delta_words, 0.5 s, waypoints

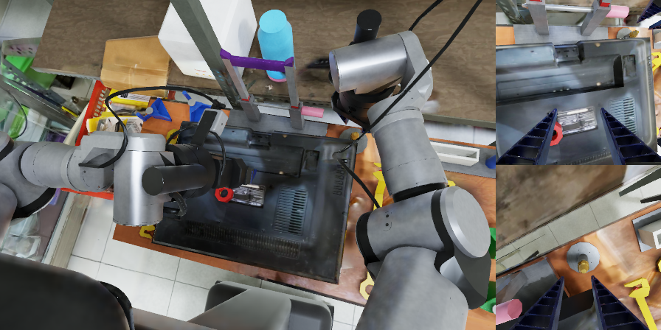R 101 763 286, 3 100 9, 81 3 -59, 39. L -148 664 172, 31 91 29, 93 -22 -29, 61. Camera 854, -19 95 25, 98 20 0

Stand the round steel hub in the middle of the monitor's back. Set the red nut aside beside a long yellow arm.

R down 12 near 13 ccw 3 tipright 1 open 1 L left 29 down 4 near 23 tipnear 9 ccw 1 tipleft 9 open 1
